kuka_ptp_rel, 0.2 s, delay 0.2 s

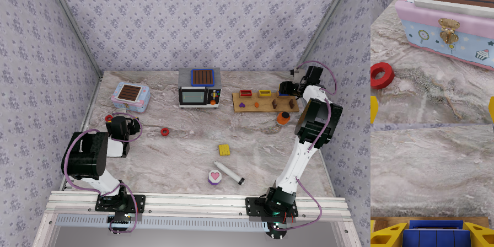R joints -21 131 102 -19 -20 -13, 570 -470 78, 71 8 -70, 3 -100 -9, 45. L joints 1 91 20 43 -13 -3, 370 349 55, 86 25 -45, 24 -97 -8, 93. Camera -167 13 906, 53 4 -85, 3 -100 -2

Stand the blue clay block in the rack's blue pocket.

R: PTP_REL {A1 0.10, A2 0.15, A3 -0.02, A4 0.06, A5 0.06, A6 0.08}
R: GRIP(34.1)
